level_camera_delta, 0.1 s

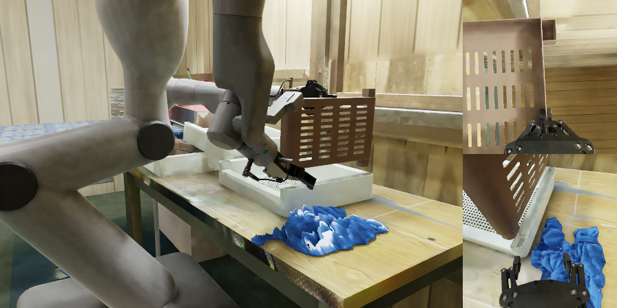R 134 212 762, 53 57 63, 76 1 -65, 70. L 250 45 917, 81 2 -58, 2 -100 -1, 2. Camera 324, 0 20 98, 100 1 0

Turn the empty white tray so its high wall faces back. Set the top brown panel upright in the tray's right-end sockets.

R500501496500498499501 L501503494499500499498
